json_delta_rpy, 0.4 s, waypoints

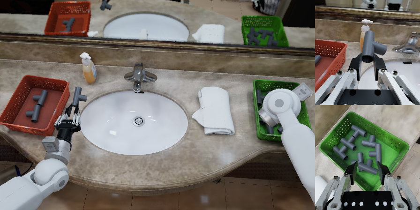R 634 -437 155, 46 -40 -79, -79 -60 -16, 46. L 608 348 141, 99 4 -14, 5 -100 6, 23. Camera 63 -14 1001, 55 5 -83, 8 -100 0

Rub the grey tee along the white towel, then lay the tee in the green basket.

{"right": {"position": {"x": -34.5, "y": 88.3, "z": 14.9}, "rotation": {"roll": 15.4, "pitch": -5.9, "yaw": 4.8}}, "left": {"position": {"x": -14.5, "y": -124.0, "z": 3.6}, "rotation": {"roll": 5.1, "pitch": 0.8, "yaw": -14.4}, "grip": 0.00}}
